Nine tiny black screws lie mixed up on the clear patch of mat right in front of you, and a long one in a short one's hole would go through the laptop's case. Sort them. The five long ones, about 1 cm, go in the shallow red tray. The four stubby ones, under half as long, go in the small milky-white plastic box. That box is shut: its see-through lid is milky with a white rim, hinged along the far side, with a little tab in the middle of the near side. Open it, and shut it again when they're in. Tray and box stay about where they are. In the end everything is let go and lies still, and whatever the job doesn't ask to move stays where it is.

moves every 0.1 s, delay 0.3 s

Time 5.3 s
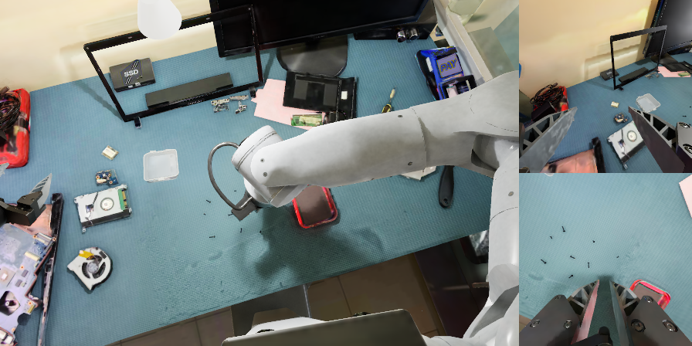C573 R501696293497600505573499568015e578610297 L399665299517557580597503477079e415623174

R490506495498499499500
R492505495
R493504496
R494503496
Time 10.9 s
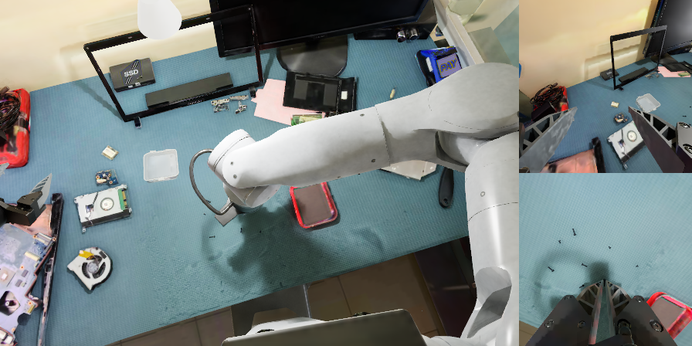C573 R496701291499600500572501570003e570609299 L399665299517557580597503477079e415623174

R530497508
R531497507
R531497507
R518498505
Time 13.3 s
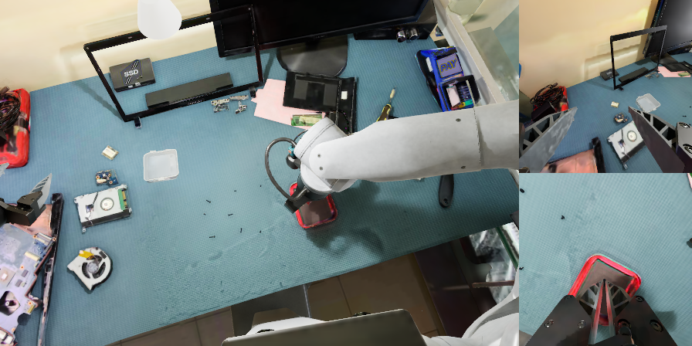C573 R526705298500600500572500569003e595603292 L399665299517557580597503477079e415623174

R483479499
R472484500501496501500
R469495500501493500500
R468501498500493500500
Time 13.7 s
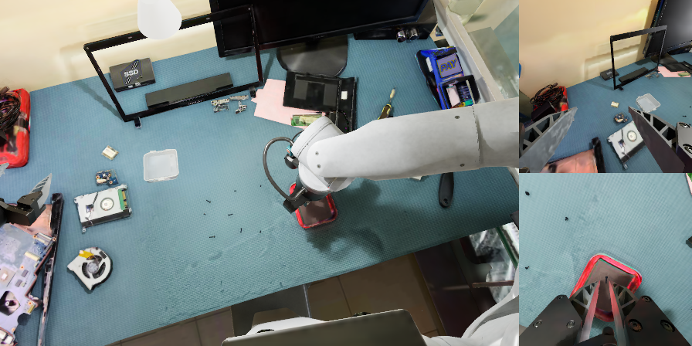C573 R525703297500600499573500569014e594602293 L399665299517557580597503477079e415623174

R468502497500493500500
R468502496500493500500e466498510
R468501496500492500500e466496509
R468500499501492500500
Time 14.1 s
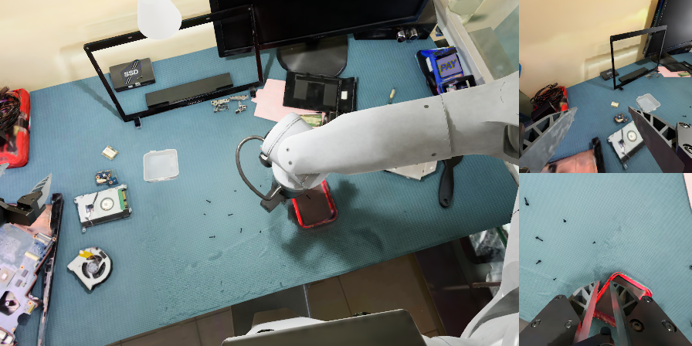C573 R513700298500600500567500574015e584601297 L399665299517557580597503477079e415623174

R469501498500493500500
R468501496500493500500
R468502496500493500500
R467502495499493501500e465495501
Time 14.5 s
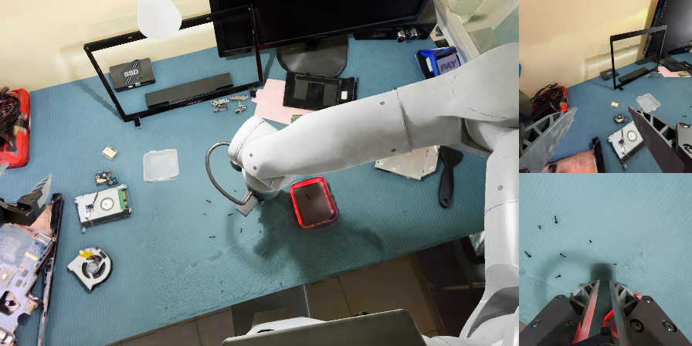C573 R501701297500600500559499581015e571601300 L399665299517557580597503477079e415623174

R468502496500493501500e464493500
R481500501502495500500
R484500499501497500500
R482501499500498499500
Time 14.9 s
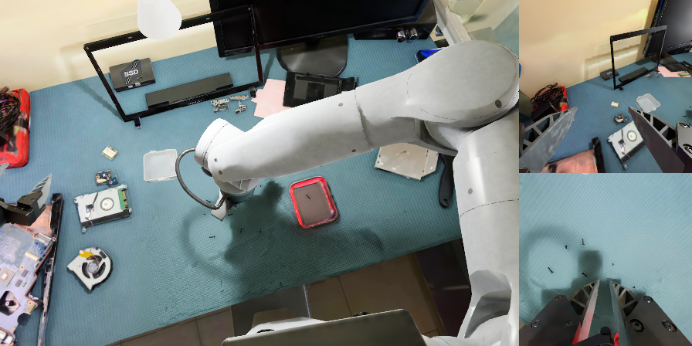C573 R488702296500600499551501586015e559602301 L399665299517557580597503477079e415623174

R481501497499498500500e476494497
R483500497500498500500e479491497
R488499502
R490500500500498500500
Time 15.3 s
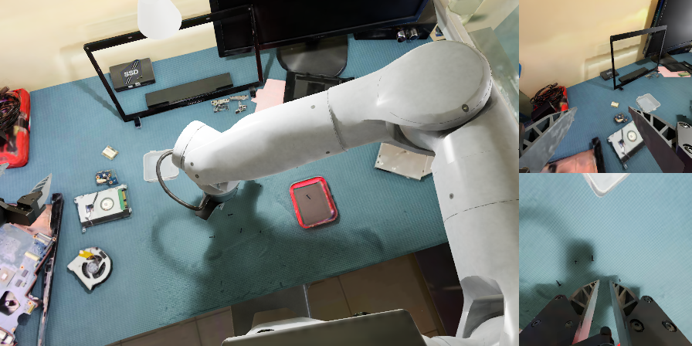C573 R481702296500600500548500588015e551601301 L399665299517557580597503477079e415623174

R492501499
R493501499e488491498
R494500498e488489498
R495499502
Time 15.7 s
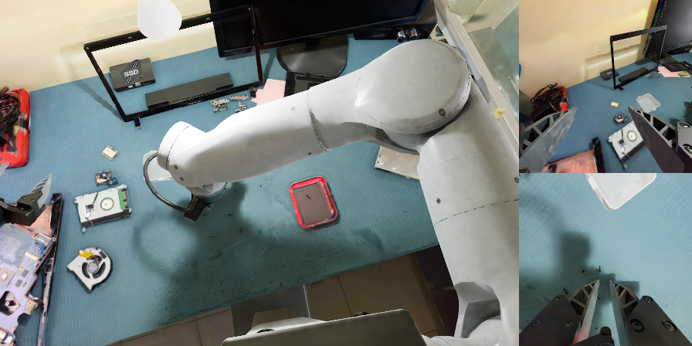C573 R476702296500600500546500589015e545599300 L399665299517557580597503477079e415623174

R494500501501499500500
R494500500
R497500499e493494498
Re495494499
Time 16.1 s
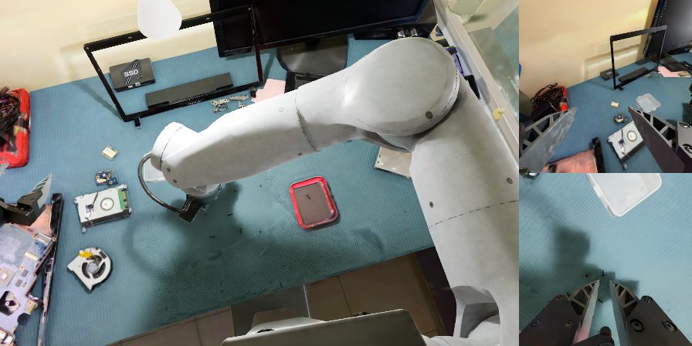C573 R474702295500600500545500589015e541597299 L399665299517557580597503477079e415623174

hold
hold
hold
hold
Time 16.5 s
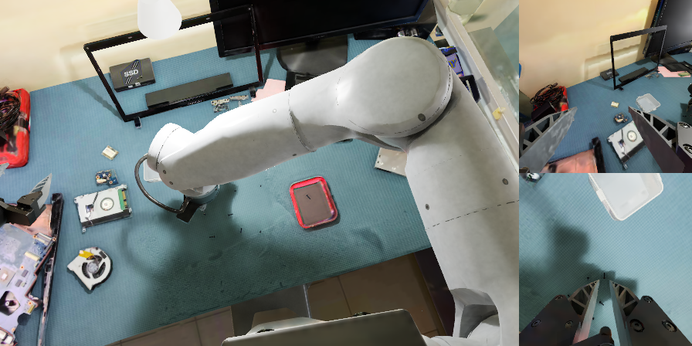C573 R473702295500600500545500589015e539596299 L399665299517557580597503477079e415623174

R501508500
R502516500
R502513499
R501507498
R499505499e493496498
R500504500500500500495e494495498
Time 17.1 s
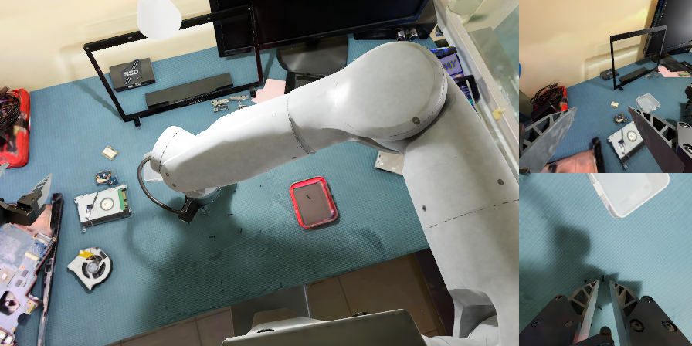C573 R473705295500600500545500589015e539597299 L399665299517557580597503477079e415623174

R500501502501499500495
R501501502500500500493
R501501502500500500494
R502501503501500500495
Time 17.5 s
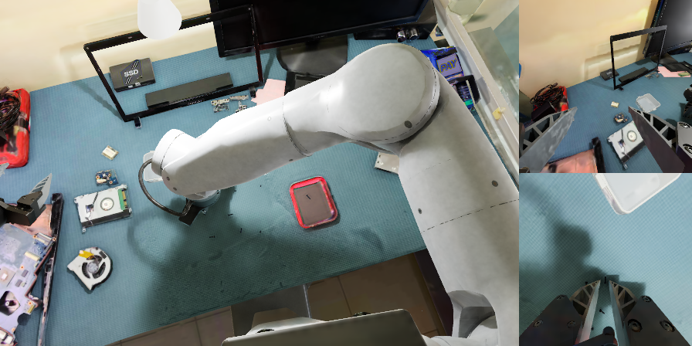C573 R473707295500600500545500589011e537597298 L399665299517557580597503477079e415623174

R502501503
R502501503
R502501503
R502489503501500499504
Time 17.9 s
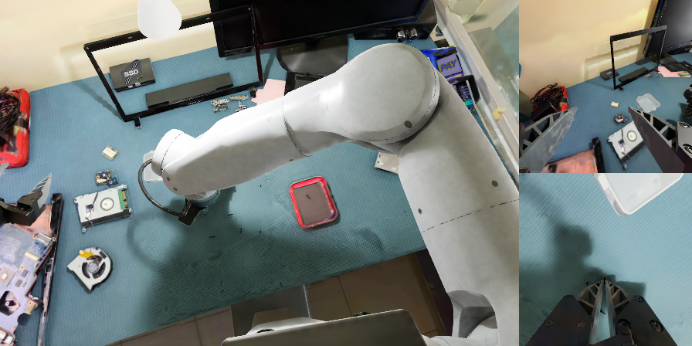C573 R473707294499600499544501590003e537596298 L399665299517557580597503477079e415623174

R502478503
R500482502
R500494502
hold
hold
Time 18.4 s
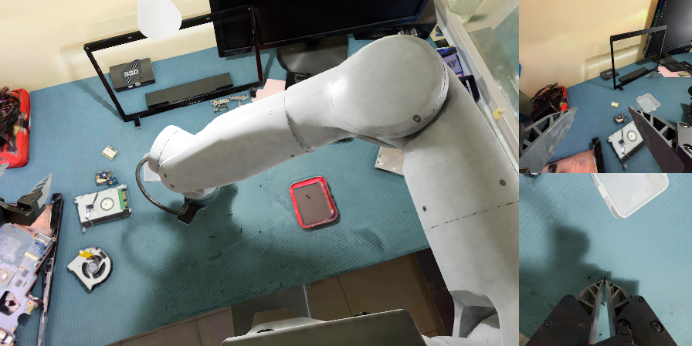C573 R473702295500600500545500590003e538594299 L399665299517557580597503477079e415623174

hold
R516499500
R530498500
R537498503
R537498503
R537498502
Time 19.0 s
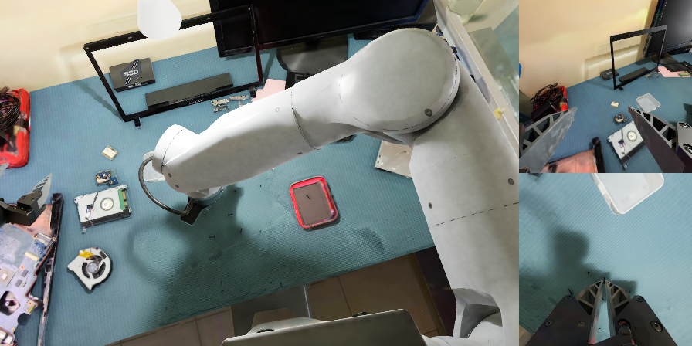C573 R477701294500600500544500590003e541592300 L399665299517557580597503477079e415623174

R537497502
R537497502e529486502
R537497502e529487501
R537497502
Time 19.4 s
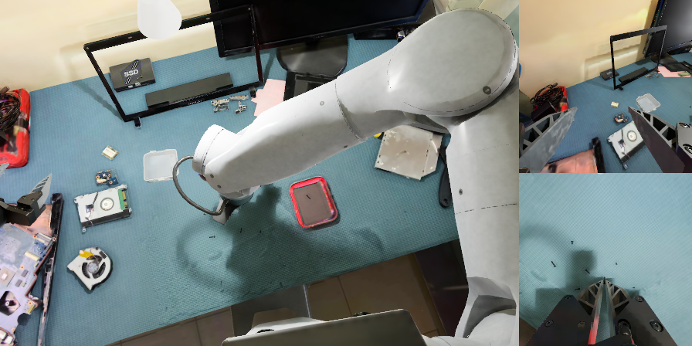C573 R491701294500600500544499590003e553588302 L399665299517557580597503477079e415623174

R537497501
R537498501
R534498501
R521498501
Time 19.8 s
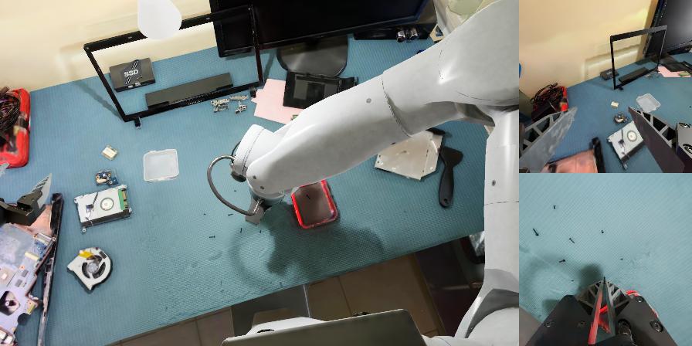C573 R506700294500600501544499590003e565584302 L399665299517557580597503477079e415623174

R516504501
R516509501
R516510499
R513508499
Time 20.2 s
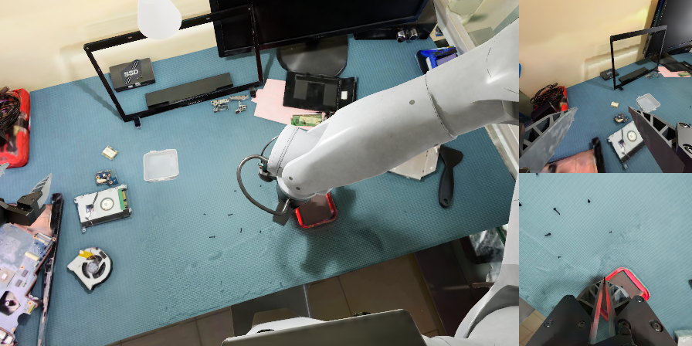C573 R517700294500600501544499590003e575582300 L399665299517557580597503477079e415623174

R510506499
R508505499
R506505499
R506504499
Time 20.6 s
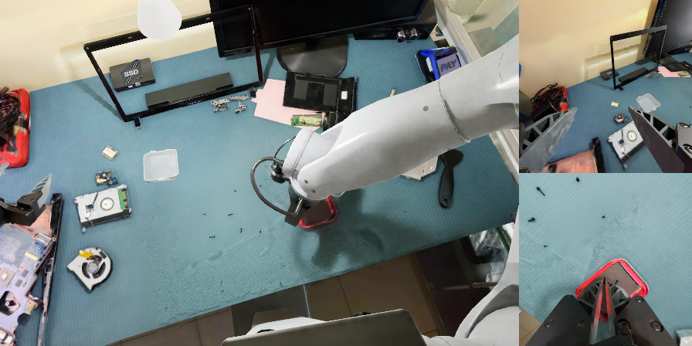C573 R523703294500600501544499590003e578583300 L399665299517557580597503477079e415623174

R505503499
R505503499
R504504499
R504503499
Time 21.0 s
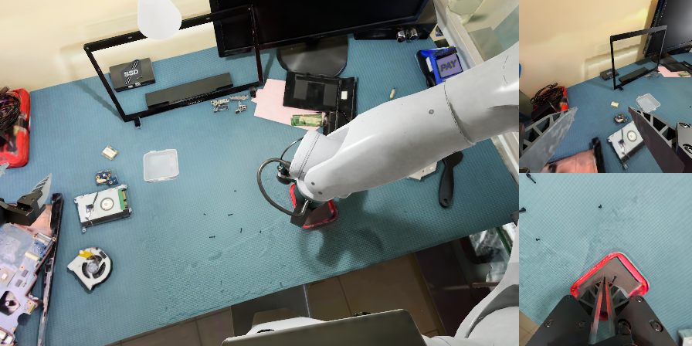C573 R525704294500600501544499590003e580584299 L399665299517557580597503477079e415623174

R502502499
hold
hold
hold
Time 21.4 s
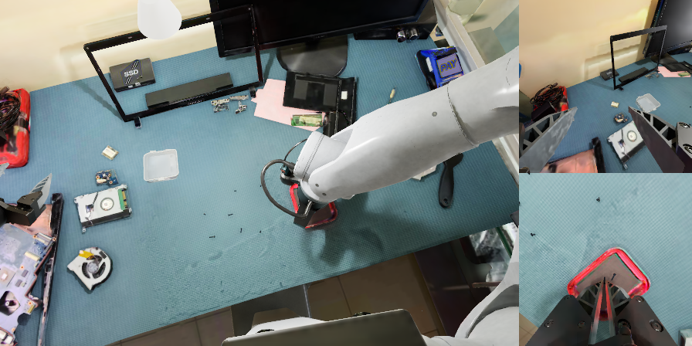C573 R527705294500600501544499590003e581584299 L399665299517557580597503477079e415623174

hold
R501499500500500500514
R501498500500500500509
R492488498500500500508
R484479495
R475485493500494501500
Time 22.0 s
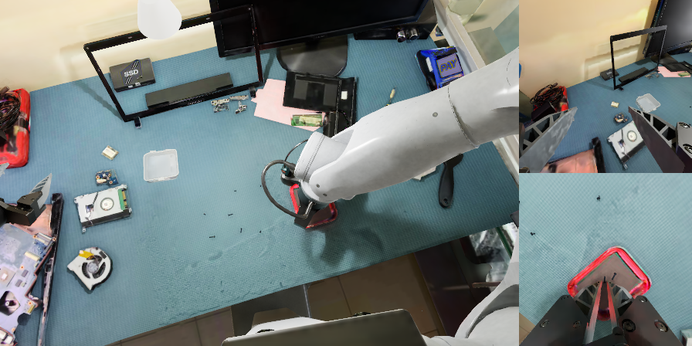C573 R527706294500600500545500590010e581584299 L399665299517557580597503477079e415623174

R471496491500489501500
R470501489500488500500
R470501488500488500500
R470501488500488500500
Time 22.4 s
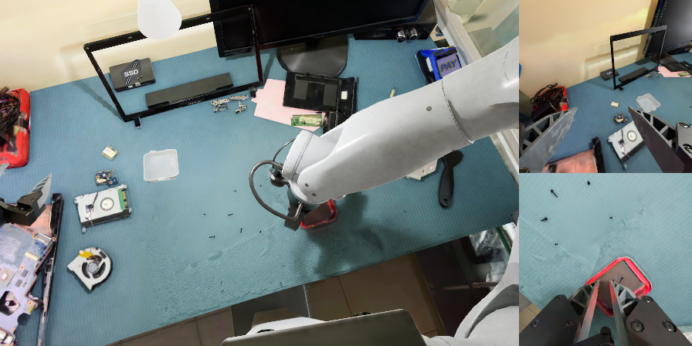C573 R520700292500600500541500591015e577582300 L399665299517557580597503477079e415623174

R470502488500488500500
R470502488500488500500
R470502488500488500500
R470501488500488500500
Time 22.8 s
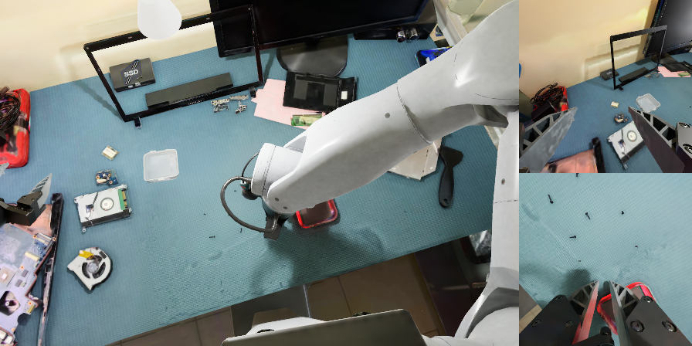C573 R508701287500600500525500597015e566584302 L399665299517557580597503477079e415623174

R470501488500488500500e462497495
R469502488500488500500e460494493
R470501491502488500500
R482500495501493499500
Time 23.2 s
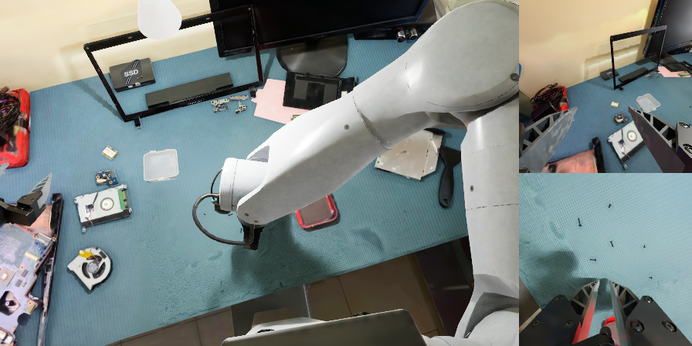C573 R497701283500600499509501600015e554586302 L399665299517557580597503477079e415623174

R484500493500496500500
R482501494500496500500e476494492
R482501492500496500500e474492490
R485500497501496500500
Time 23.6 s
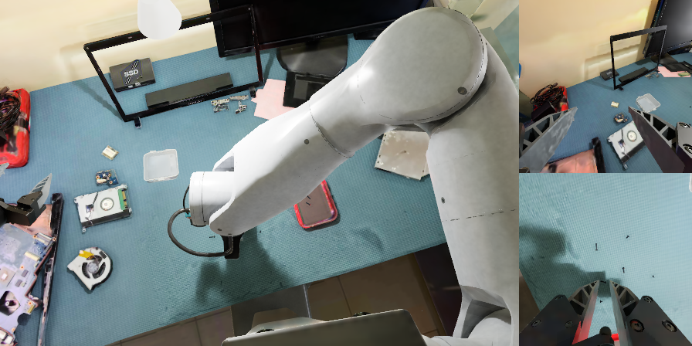C573 R487702280500600500497500600015e542585300 L399665299517557580597503477079e415623174

R488500496501497500500
R491500497
R493500496500498500500
R494500498
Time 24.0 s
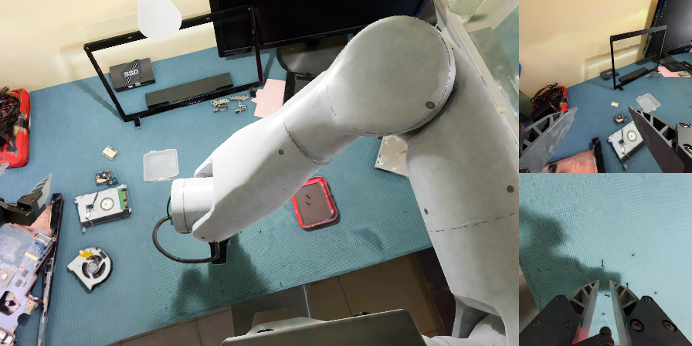C573 R481702278500600500492500600015e535584297 L399665299517557580597503477079e415623174

R494500498e490497495
R494500497500499500500e490496495
R494500499
R494500499500498499500
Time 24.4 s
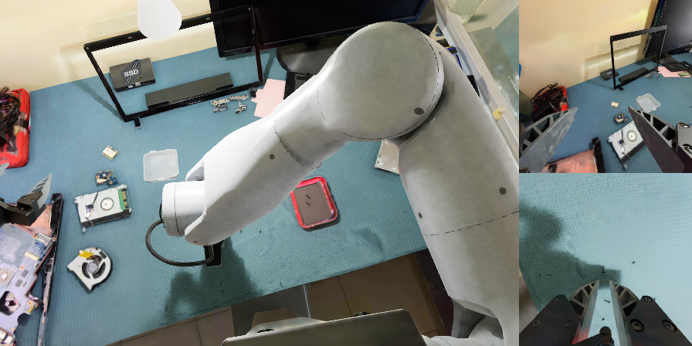C573 R478702277499600500490500600015e532584296 L399665299517557580597503477079e415623174

R497500499
hold
hold
hold
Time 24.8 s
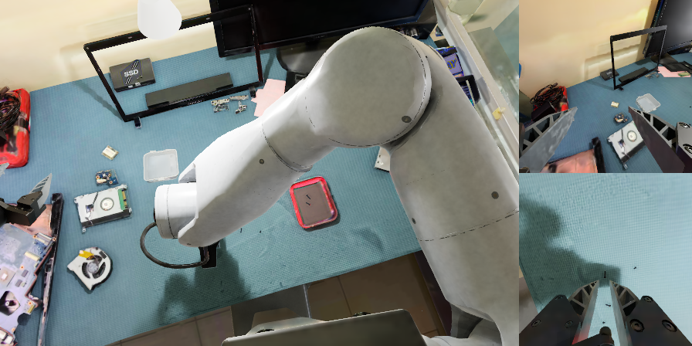C573 R476703276500600500488500599015e529583295 L399665299517557580597503477079e415623174

R500507500
R501514501
R501511500
R500507500
R499505500
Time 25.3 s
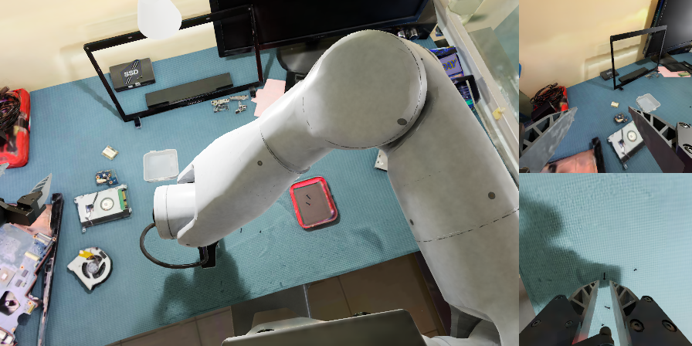C573 R476704276500600500488500599015e529584295 L399665299517557580597503477079e415623174

R500503500500501501495
R500501500500500501495
R500501501500500500493
R500501502501500500494
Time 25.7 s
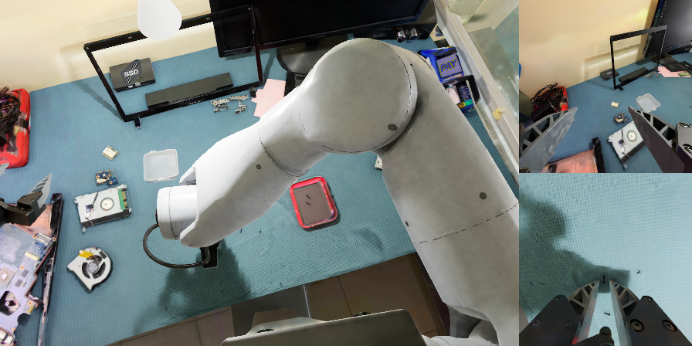C573 R476707276500600500488500599014e528587295 L399665299517557580597503477079e415623174

R500501503501501500495
R500501503
R500501503
R500501503
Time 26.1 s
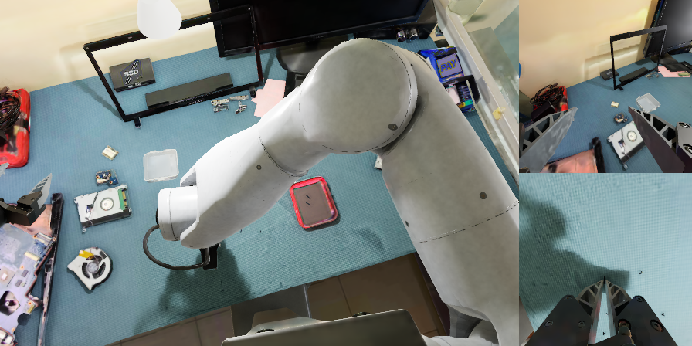C573 R476707276500600499488501599003e528587295 L399665299517557580597503477079e415623174

R500489503501500500504
R500477503
R499482502
R500494503
hold
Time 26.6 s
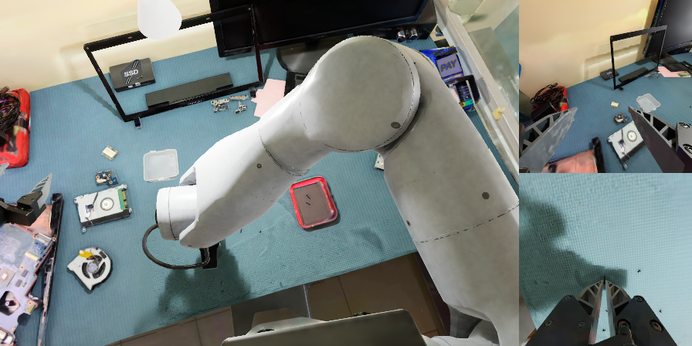C573 R476704276500600500488500599003e528586295 L399665299517557580597503477079e415623174

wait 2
R515498505
R528498508
R535498512
R535497512
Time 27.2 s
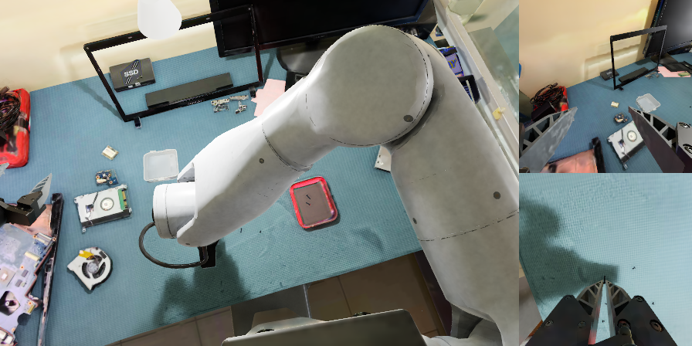C573 R477701276500600500488500599003e530582295 L399665299517557580597503477079e415623174

R535497511
R534497511
R535498511
R534498511
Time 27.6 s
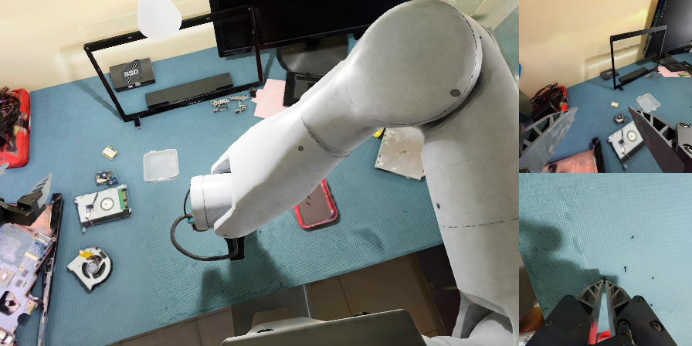C573 R490701280500600500488500599003e540578298 L399665299517557580597503477079e415623174

R535497510
R535497510
R535497511
R532497510
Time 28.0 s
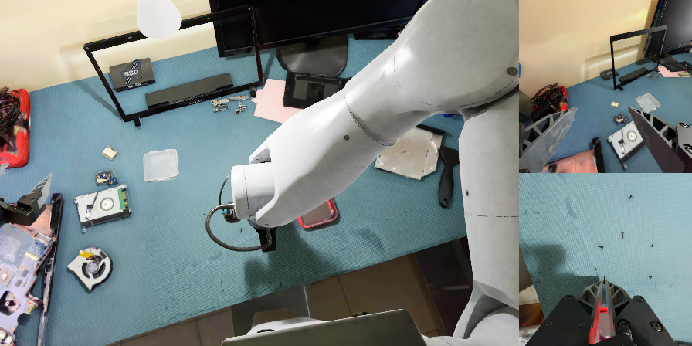C573 R504700284500600500487500599003e550574300 L399665299517557580597503477079e415623174

R520498507
R515504505
R514509504
R515510503
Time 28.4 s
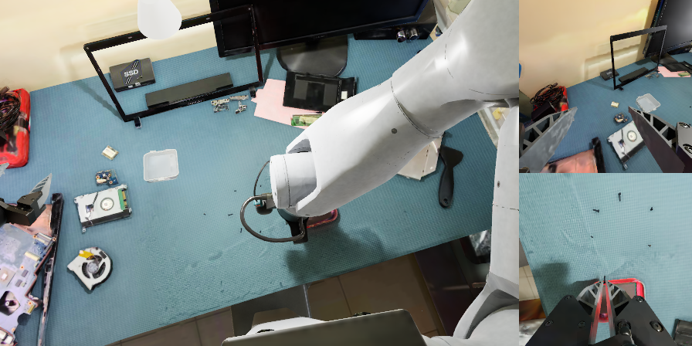C573 R517699287500600500488500599003e559570299 L399665299517557580597503477079e415623174

R512508502
R510507503
R508506502
R506505501
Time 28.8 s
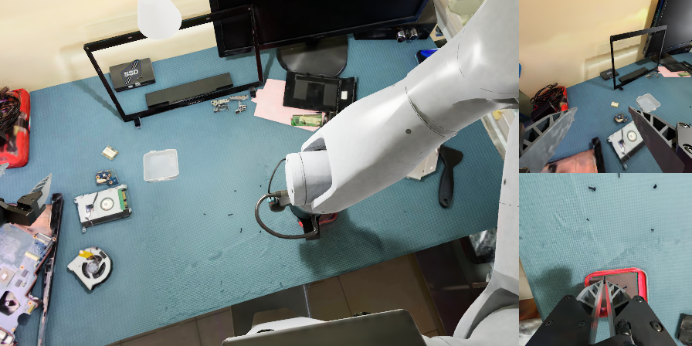C573 R523702289500600501488499599003e563571300 L399665299517557580597503477079e415623174

R504504501
R504503502
R504503502
R504503501
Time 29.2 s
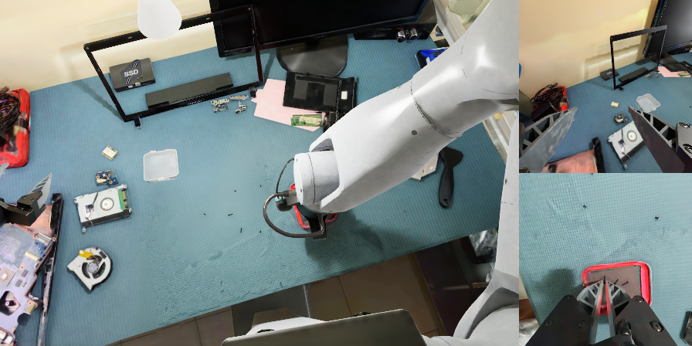C573 R526704289500600500488500599003e564572300 L399665299517557580597503477079e415623174

R504503501
R502502500
hold
hold
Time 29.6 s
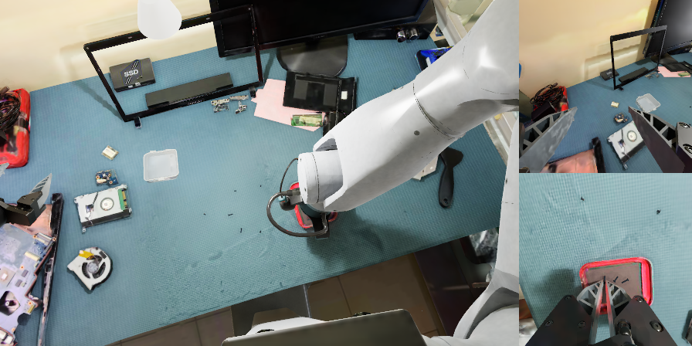C573 R528705290500600501488500599003e565572300 L399665299517557580597503477079e415623174

hold
R500500500500500501514
R500499501500500500509
R492489500500500500508
R483478499
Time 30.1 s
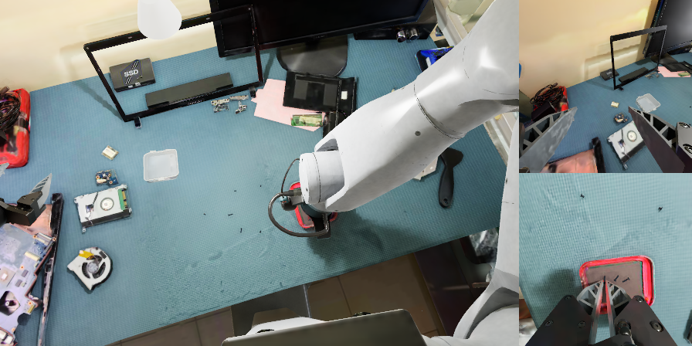C573 R528705290500600500488500599005e565572300 L399665299517557580597503477079e415623174

R473485499500497500500
R468496499500495500500
R467502498500495500500
R467502497500495500500
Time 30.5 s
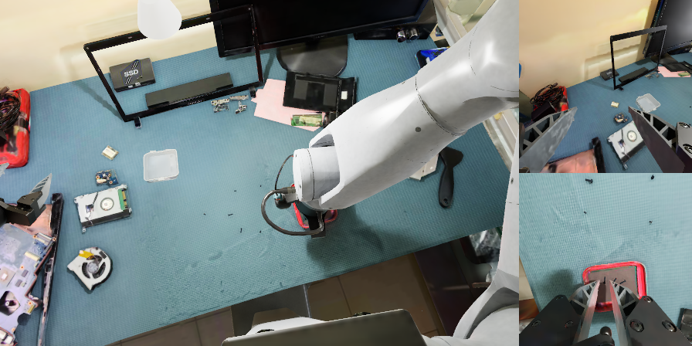C573 R524701290500600500488500599014e563570299 L399665299517557580597503477079e415623174

R467502496500495500500
R467503496500495500500
R467503496500494500500e478512499
R467502497500495500500e478511498
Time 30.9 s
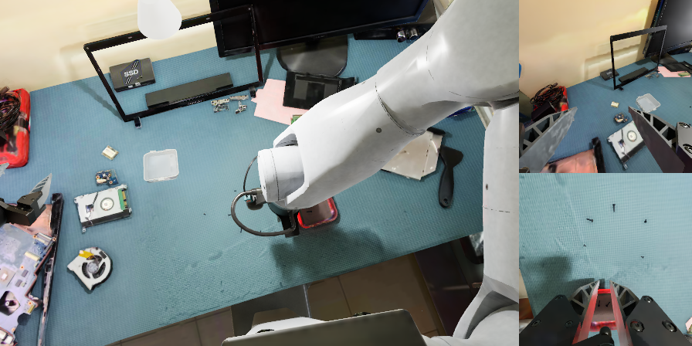C573 R510701290500600500482500598015e554572300 L399665299517557580597503477079e415623174

R480502497
R483502497500498500500
R482502498500498499500
R480501497
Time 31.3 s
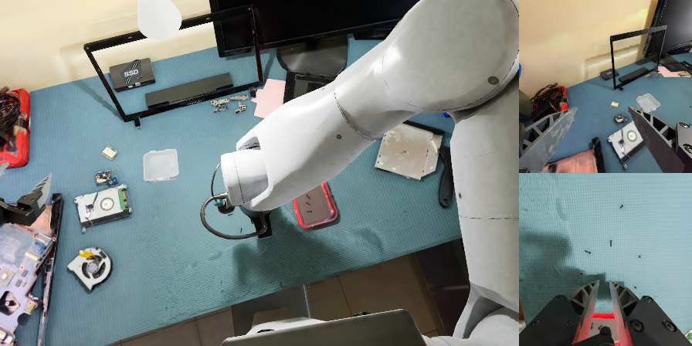C573 R498701289499600500476499597015e546575299 L399665299517557580597503477079e415623174

R485501497500498500500
R488501498
R490501499
R492500499
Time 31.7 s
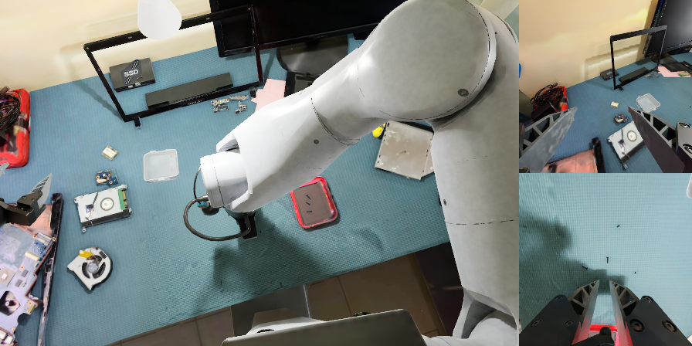C573 R491702289500600501474499597015e541577298 L399665299517557580597503477079e415623174

R494500498e490497496
R494500498499499500500e490497496
R494500500
R494500501
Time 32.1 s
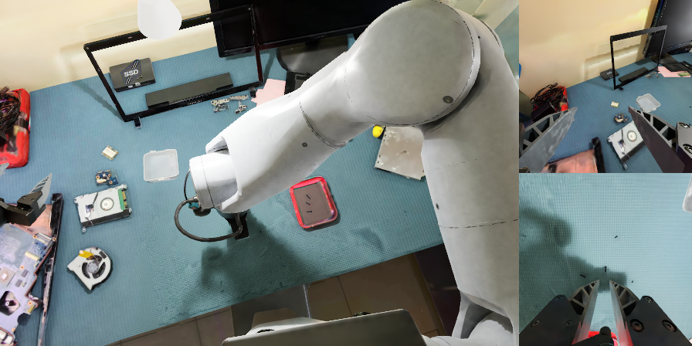C573 R488702288500600500473500596015e538578298 L399665299517557580597503477079e415623174

R495501500
R497501499
hold
hold
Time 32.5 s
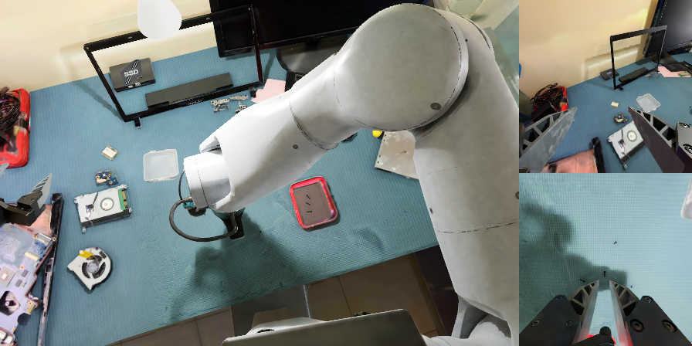C573 R485702288499600500472500596015e535578297 L399665299517557580597503477079e415623174

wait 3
R499507500
R498514500
R499512500
R500507500
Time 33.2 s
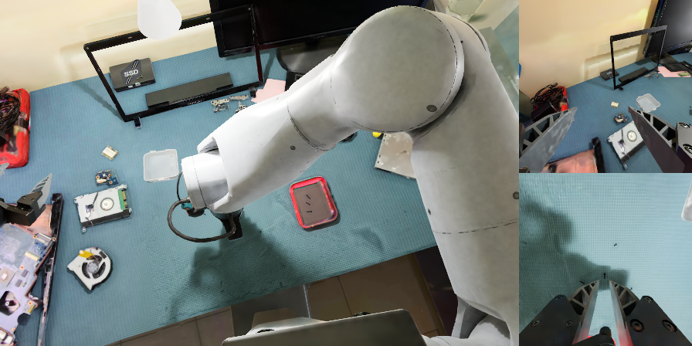C573 R485703288500600500472500596015e535578297 L399665299517557580597503477079e415623174

R500505500
R500504500501499500495
R500502501501499500495
R500501501500500500493
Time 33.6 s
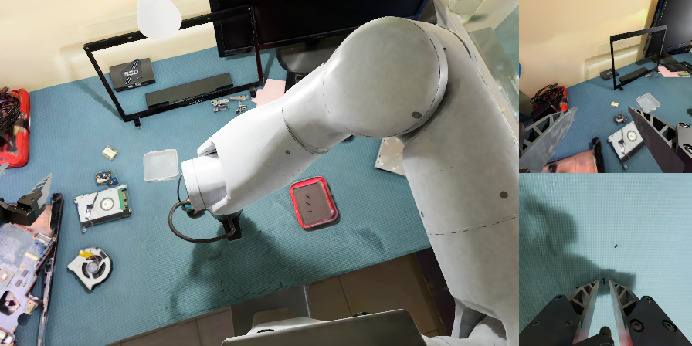C573 R484707288500600500472500596015e533581297 L399665299517557580597503477079e415623174

R500501502501500500494
R499501503501500500495
R500501504
R500501504
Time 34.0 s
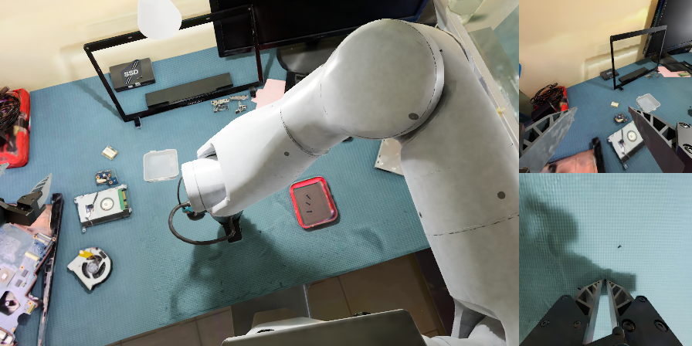C573 R485707287500600499472501596005e533582296 L399665299517557580597503477079e415623174

R500501503
R500501503501500501504
R500489502
R501477502
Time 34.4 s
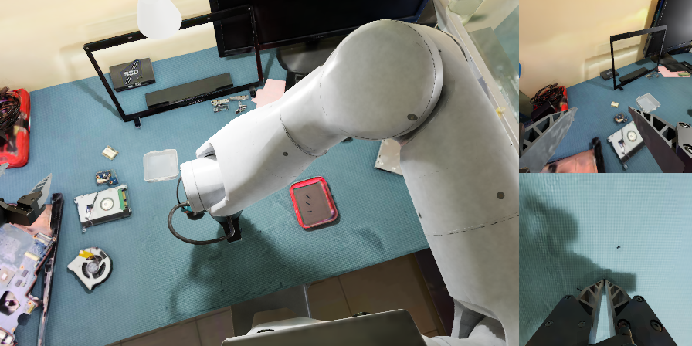C573 R484707287500600499472501596003e533581296 L399665299517557580597503477079e415623174

R500482503
R500493503
hold
hold
hold
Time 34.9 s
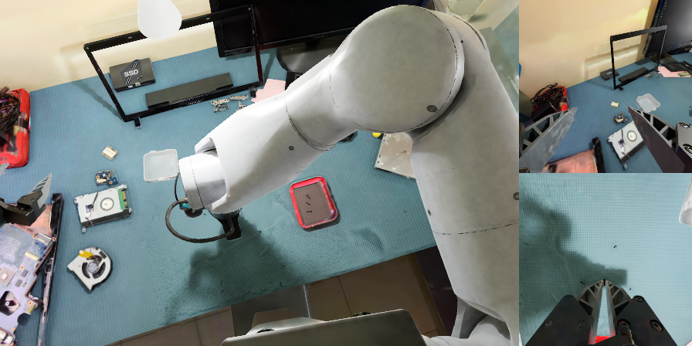C573 R484702288500600500472500596003e535577296 L399665299517557580597503477079e415623174

R513499504500495500500
R525498507500490500500
R531498510500489499500
R530498510500489499500
R530498509501489500500
R530497509501489500500
